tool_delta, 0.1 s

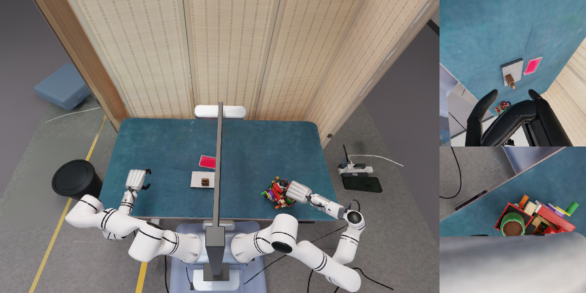R 380 1086 407, -1 100 0, -87 0 50, 64, tips -29 84 133, -42 135 149, -35 73 84, -48 74 69, -61 80 56. L -362 1090 500, 64 70 32, 3 -44 90, 47, tips 31 86 121, 52 129 139, 44 73 82, 57 75 69, 70 80 55. Camera 1303, 1 84 54, 100 -1 0

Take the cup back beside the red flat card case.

R500499516500500500497t500500500i500499500 L500500500500500500503t500500500i500500500
